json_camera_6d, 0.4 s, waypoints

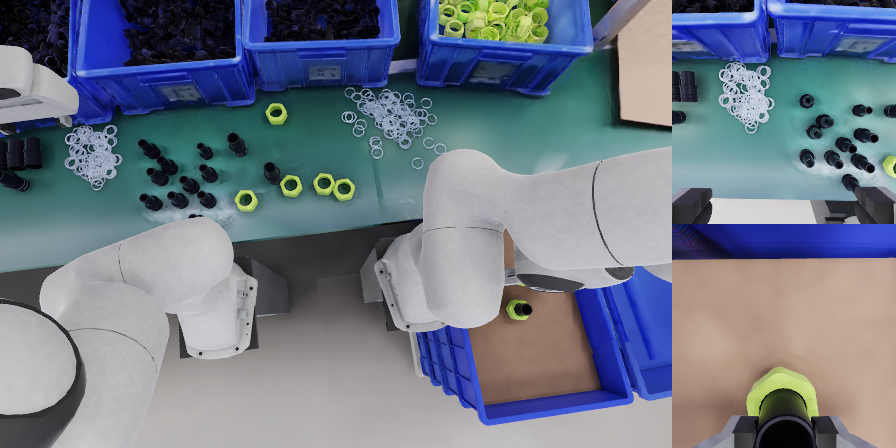R 476 123 899, -1 22 97, 99 -11 3, 29. L -501 -167 615, 0 23 97, 99 -14 4, 78. Camera 865, 0 -23 -97
{"right": {"position": [0.476, 0.123, 0.899], "rotation": [-0.119, -0.968, 0.222, 0.993, -0.114, 0.033], "gripper": 0.029}, "left": {"position": [-0.501, -0.167, 0.615], "rotation": [-0.147, -0.963, 0.225, 0.989, -0.142, 0.036], "gripper": 0.078}}

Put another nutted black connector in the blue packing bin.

{"right": {"position": [0.479, 0.123, 0.908], "rotation": [-0.130, -0.967, 0.221, 0.992, -0.127, 0.030], "gripper": 0.018}, "left": {"position": [-0.501, -0.167, 0.615], "rotation": [-0.146, -0.963, 0.224, 0.989, -0.142, 0.036], "gripper": 0.078}}
